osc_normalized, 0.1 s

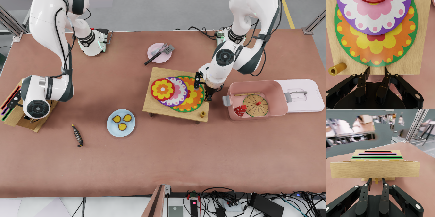R 555 -690 225, -28 -68 -68, -92 38 0, 36. L 479 268 175, 1 3 -100, -98 19 0, 51. Camera 869 35 1046, -34 -2 -94, 0 100 -2

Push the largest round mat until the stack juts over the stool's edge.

[0.000, 0.000, 0.000, 0.000, 0.000, 0.000, 0.19, -0.005, -0.035, -0.006, 0.000, 0.000, 0.000, -0.12]
